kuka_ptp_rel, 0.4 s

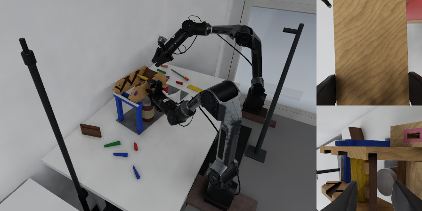R joints 13 109 -100 47 53 12, 459 -55 256, 40 69 -60, -11 -62 -78, 33. L joints -24 98 -39 10 -55 82, 412 83 206, 86 -52 0, 0 0 -100, 67. Camera -27 787 775, 38 -68 -63, -87 -49 0

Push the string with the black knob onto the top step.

R: PTP_REL {A1 -0.01, A2 -0.02, A3 0.00, A4 -0.01, A5 0.10, A6 -0.01}
R: GRIP(32.1)
L: GRIP(25.7)
